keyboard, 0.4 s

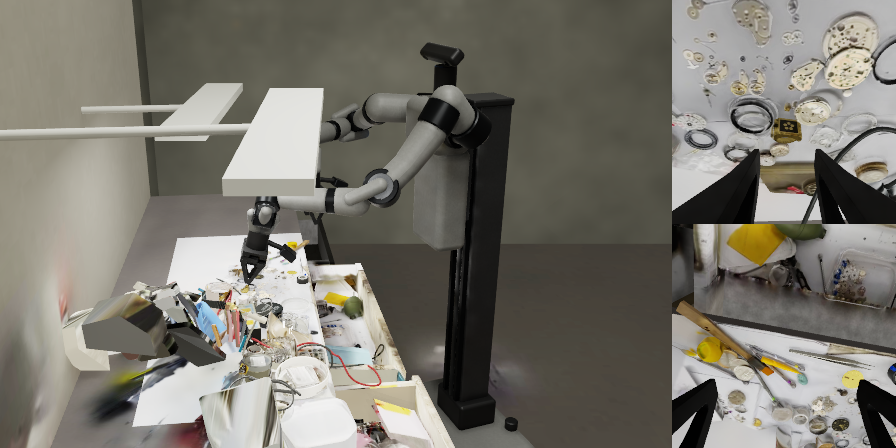R -71 697 1978, 2 100 -1, 32 -2 -95, 89. L -234 785 1737, -26 97 -3, 8 -1 -100, 34. Camera 828, 0 34 94, 100 0 0

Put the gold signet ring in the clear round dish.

L> a3 f7
